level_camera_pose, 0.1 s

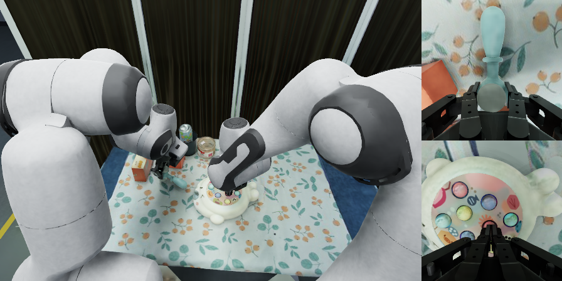R 77 752 534, 1 100 0, 96 -1 -27, 2. L -185 765 633, -13 99 4, -42 -2 -91, 34. Camera 822, 1 68 73, 100 -1 0
R519688383501600500596499473002 L454691408487599504458498409034

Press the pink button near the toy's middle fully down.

R519690384501600500596499473000 L457680406491599496467493406000
